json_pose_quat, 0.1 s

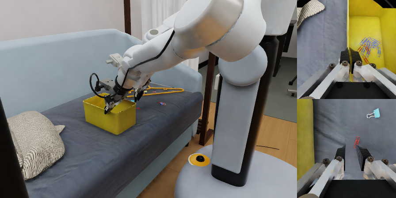R 450 82 60, 29 3 -96, 1 -100 -3, 21. L 430 307 88, 59 -1 -81, -2 -100 0, 3. Camera -156 846 484, 53 -75 -40, -82 -58 0
{"right": {"position": [0.450, 0.082, 0.060], "rotation": [0.014, -0.989, -0.001, -0.149], "gripper": 0.021}, "left": {"position": [0.430, 0.307, 0.088], "rotation": [0.003, 0.951, -0.011, 0.310], "gripper": 0.003}}

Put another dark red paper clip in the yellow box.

{"right": {"position": [0.448, 0.066, 0.041], "rotation": [-0.002, -0.990, 0.023, -0.141], "gripper": 0.022}, "left": {"position": [0.431, 0.308, 0.088], "gripper": 0.000}}
